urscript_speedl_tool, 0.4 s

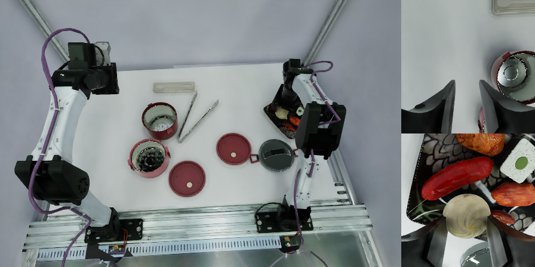R 351 823 546, 23 95 20, 85 -9 -53, 50. L -320 625 520, -1 72 70, 100 1 0, 34. Camera 876, -1 88 47, 100 1 0

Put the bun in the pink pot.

speedl(in_tool([-0.066, -0.097, -0.108, 0.08, 0.15, -0.06]), a=5) # right
rq_move(231) # right
speedl(in_tool([-0.027, -0.021, 0.014, 0.03, -0.04, -0.03]), a=5) # left
rq_move(160) # left
